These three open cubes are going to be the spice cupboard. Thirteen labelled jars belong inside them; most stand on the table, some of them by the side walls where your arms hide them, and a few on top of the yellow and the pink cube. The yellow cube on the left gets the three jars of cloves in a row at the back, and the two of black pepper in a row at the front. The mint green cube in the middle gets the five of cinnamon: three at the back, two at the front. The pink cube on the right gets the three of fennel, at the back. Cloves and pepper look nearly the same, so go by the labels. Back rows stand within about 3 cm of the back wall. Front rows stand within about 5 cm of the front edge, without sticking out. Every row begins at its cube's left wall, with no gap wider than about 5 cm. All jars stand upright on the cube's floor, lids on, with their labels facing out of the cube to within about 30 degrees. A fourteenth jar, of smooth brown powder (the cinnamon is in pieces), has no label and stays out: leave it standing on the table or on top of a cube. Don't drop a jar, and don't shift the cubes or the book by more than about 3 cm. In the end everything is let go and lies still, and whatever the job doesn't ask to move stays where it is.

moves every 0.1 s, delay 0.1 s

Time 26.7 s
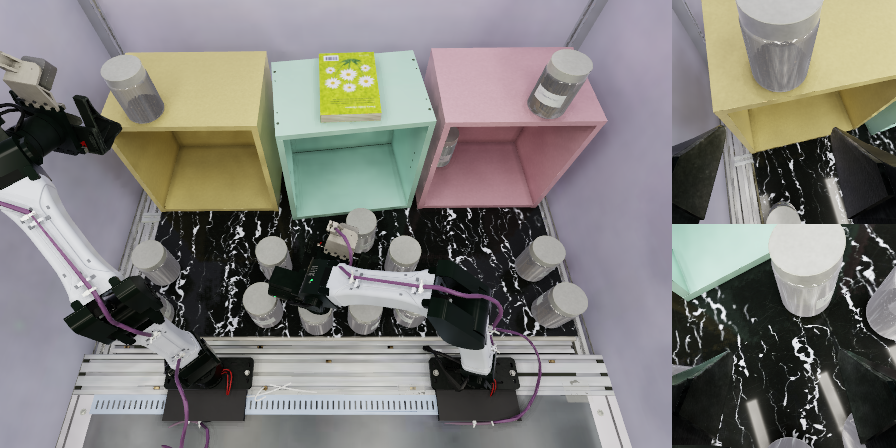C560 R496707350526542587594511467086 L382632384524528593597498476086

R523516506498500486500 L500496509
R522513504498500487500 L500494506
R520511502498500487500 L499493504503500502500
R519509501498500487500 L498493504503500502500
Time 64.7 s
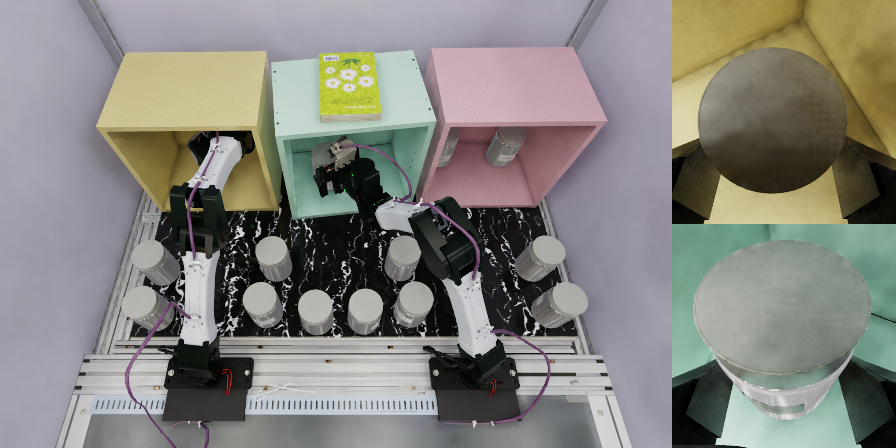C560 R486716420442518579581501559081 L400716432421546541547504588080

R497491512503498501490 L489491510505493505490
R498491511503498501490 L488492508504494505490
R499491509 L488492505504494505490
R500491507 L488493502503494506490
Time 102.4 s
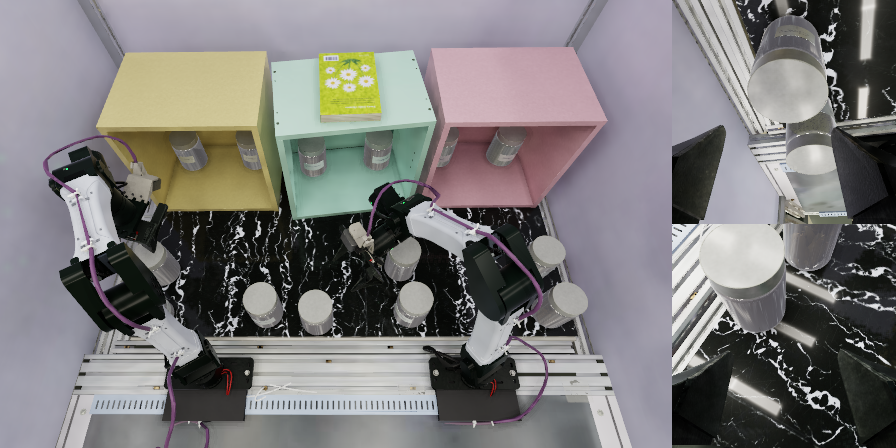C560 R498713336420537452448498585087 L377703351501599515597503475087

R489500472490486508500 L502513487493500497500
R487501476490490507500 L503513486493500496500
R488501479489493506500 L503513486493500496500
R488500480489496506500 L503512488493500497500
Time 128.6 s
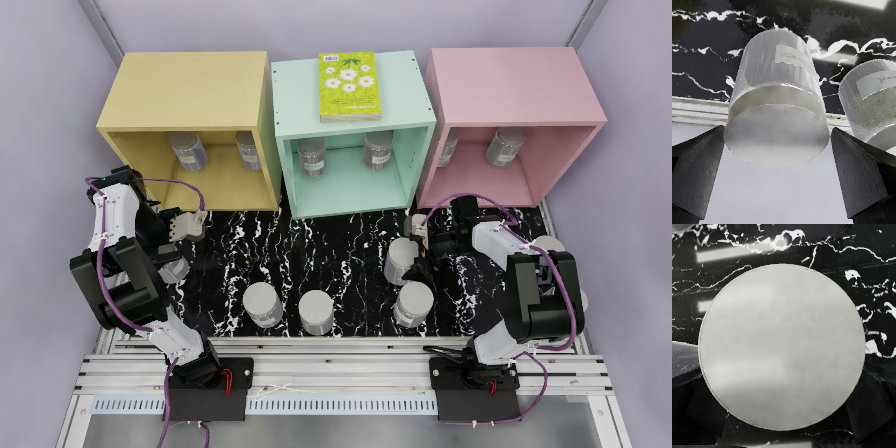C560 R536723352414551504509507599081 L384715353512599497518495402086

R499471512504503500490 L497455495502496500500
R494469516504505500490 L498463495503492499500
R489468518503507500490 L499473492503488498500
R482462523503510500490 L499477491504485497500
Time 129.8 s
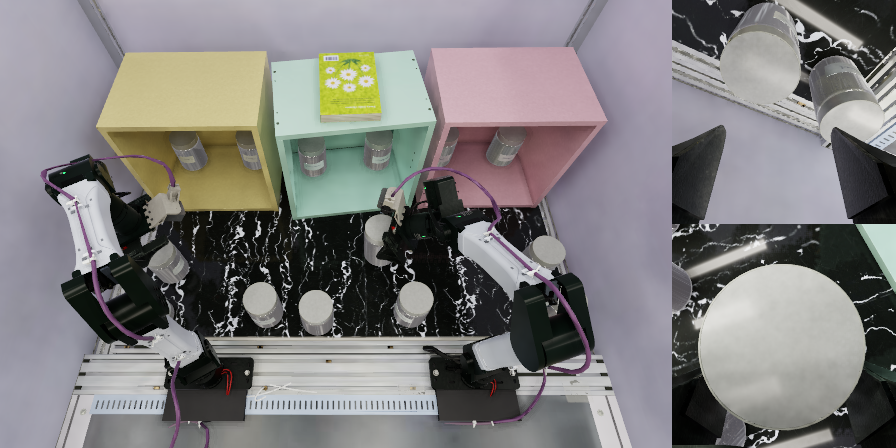C560 R518709359420556521532510594081 L382698345518598510552499414086

R467460534512520504490 L506493482505477495500
R459460533513522504490 L506495479506474493500
R452460532513522505490 L505494478507472494500
R454465533513524506490 L505494480509471495500
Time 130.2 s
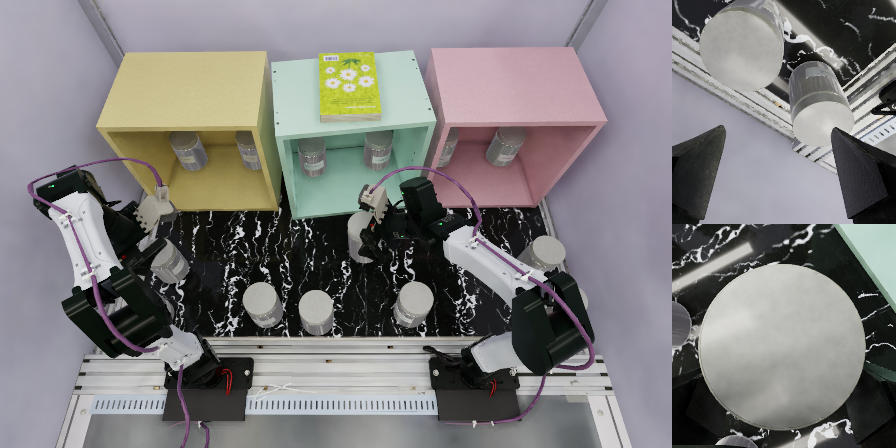C560 R510707360424558530542508591081 L383697339520597514566498425086

R455471534512526506490 L505495482509471495500
R456475533511527506490 L504496483510471496500
R455475532510527506490 L503497484510471496500
R454473532511527507490 L503498484510472496500
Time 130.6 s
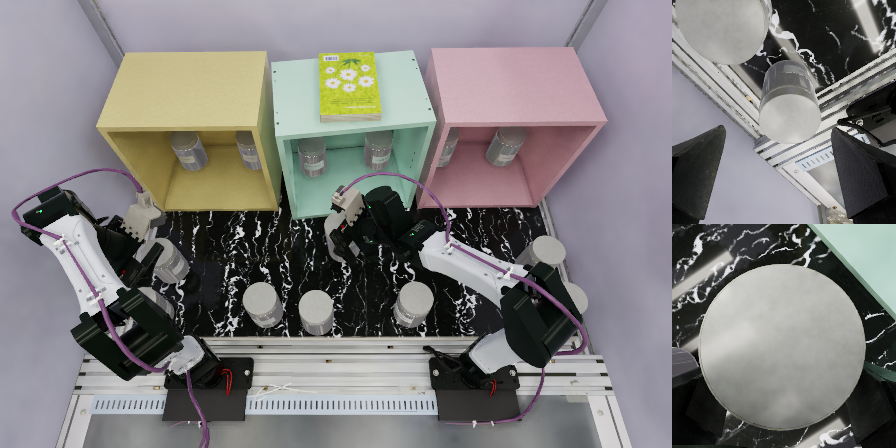C560 R495709360433560544557503582081 L385697330519595525585497447086

R453472531511527508490 L503498485511472497500
R453474529511526508490 L502498485511472498500
R453476527510526508490 L503498485511472498500
R454477527510525508490 L502498485511473499500
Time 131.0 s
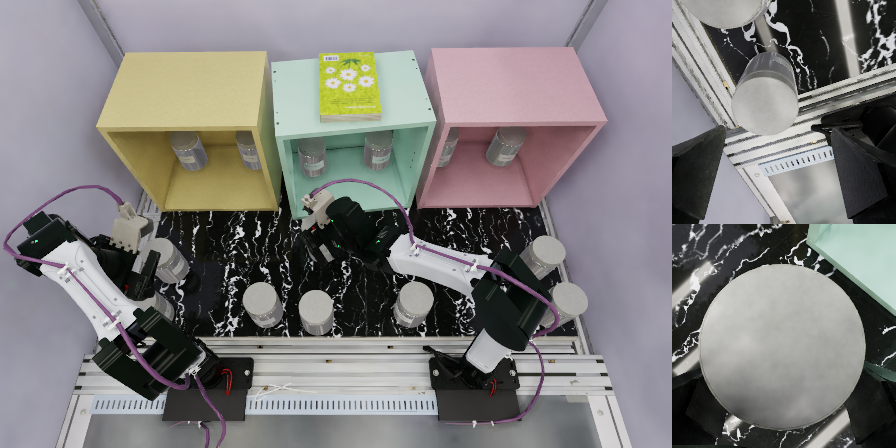C560 R481711361443561555569500572081 L387697322513592536596498471086

R456477525510524509490 L501498485511473499500
R460478523509522509490 L500499486511473499500
R464480521509520508490 L499499486511473500500
R468483521508517508490 L499500487511474501500
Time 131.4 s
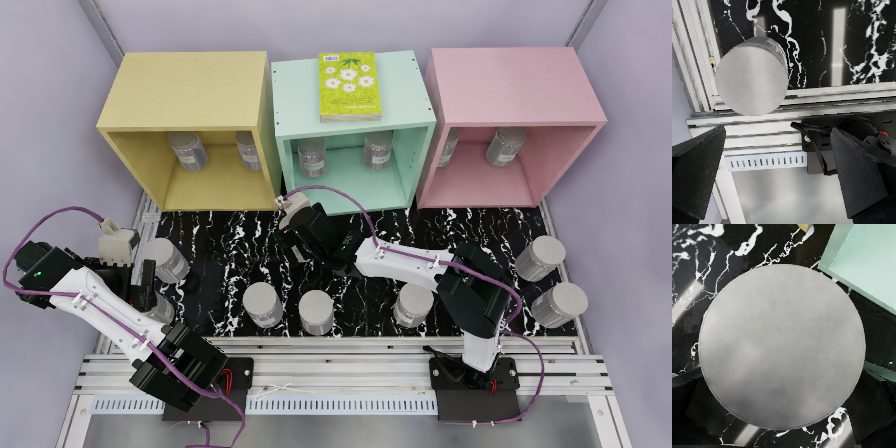C560 R469713363451559565579498562081 L388697315503590544600498497086

R471487520508515508490 L499500487511475502500
R477492518508513508490 L498500489511477502500
R481495517507511508490 L496500491510480503500
R486495516507509507490 L494501495508484503500
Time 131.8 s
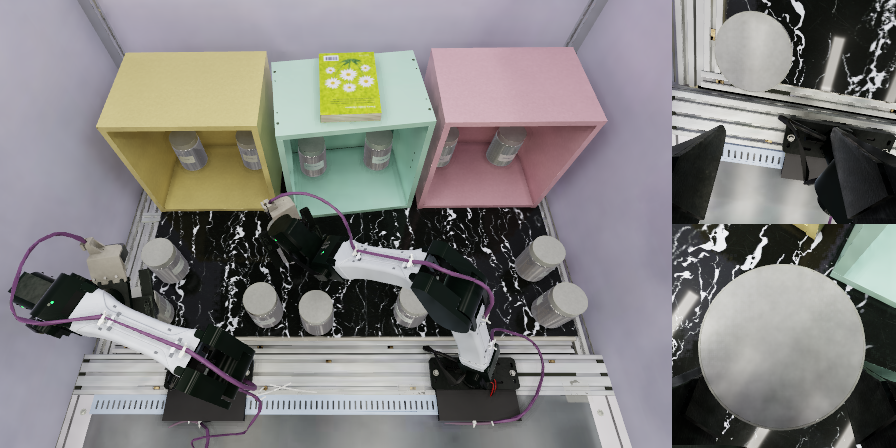C560 R463719363457559568583497556081 L390698308490586550598499521086

R487492517508507508490 L493500497507487503500
R488483518508506509490 L491501500507488503500
R489477517509506509490 L489501500507488504500
R490476516508506508490 L486505503507487505500
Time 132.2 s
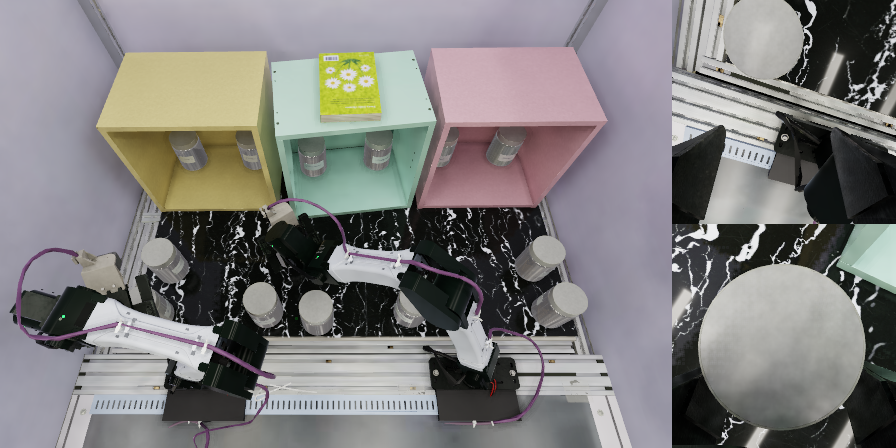C560 R462723363458559568584497555081 L390699306483584551594499533086

R491477516508506508490 L484507504506487506500
R491478515508505508490 L484506506506489506500
R491478515508505508490 L486505507505492505500
R492479513507505507490 L487503507504495504500
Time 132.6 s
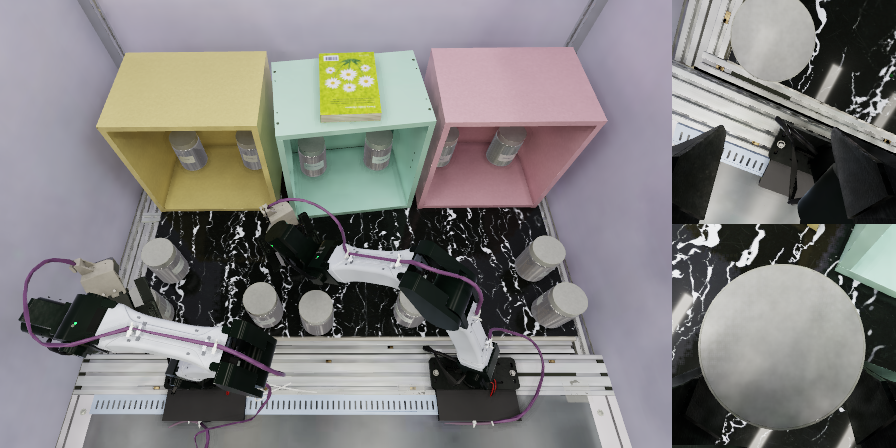C560 R462721364458557571585497553081 L389702306477582552591499541086

R493483511505504505490 L489504507503497504500
R494487507503502504490 L490505507502498503500
R495491504502501503490 L491506508502499503500
R498497501 L491506507502499503500
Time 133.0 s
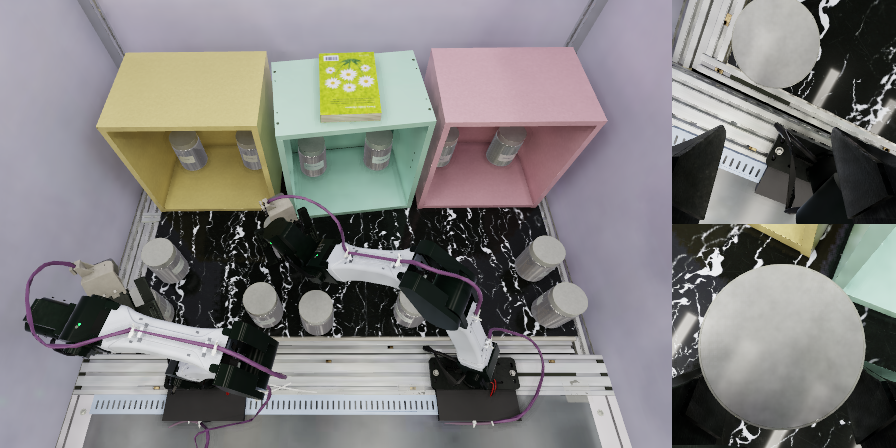C560 R460717367458551575587499550081 L389705307478582553591497542086

L491504506501498504500
R501502498 L490501504501498504500
R501502498 L490498504501498505500
R501502498 L489497502501497505500
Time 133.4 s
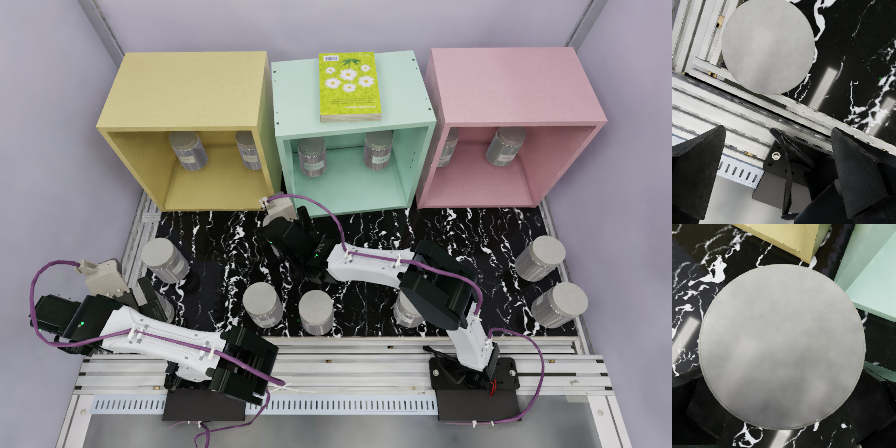C560 R460717367458551575587499550081 L389707308479582553591497541086

R501502498 L490497502501497505500
R501502498 L490498502501498505500
R501502498 L491498502501498504500
R501502498 L494499501
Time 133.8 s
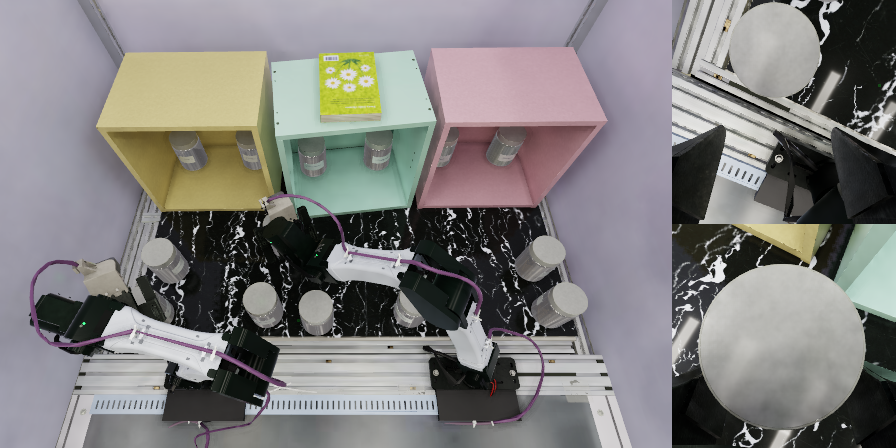C560 R460717367458551575587499550081 L387706308475581553590499543086

R501502498 L496499500
R501502499
R501502499
R501502499
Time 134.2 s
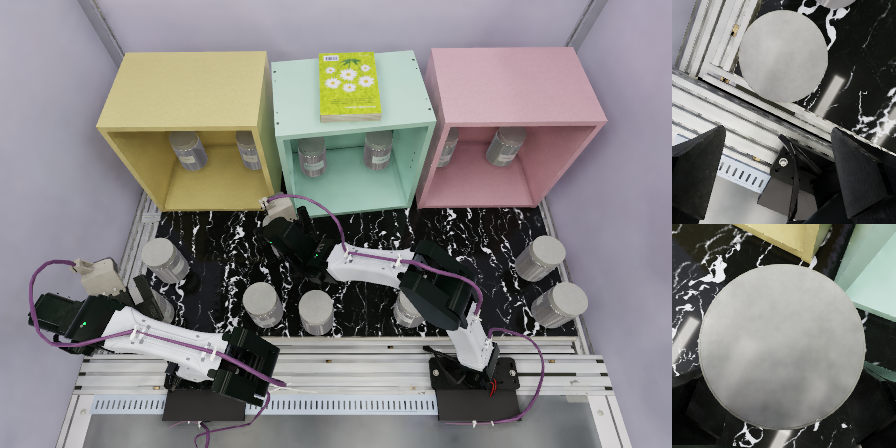C560 R459717367458551575587499550081 L386706309474581553590500544086

R501502499
R501502499
R501502499
R501502499
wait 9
R500506501 L493507507501499501500
R498511501501500501490 L485514514501497503500
R499517501 L481525522502497504500
R498521501 L477528526502496505500
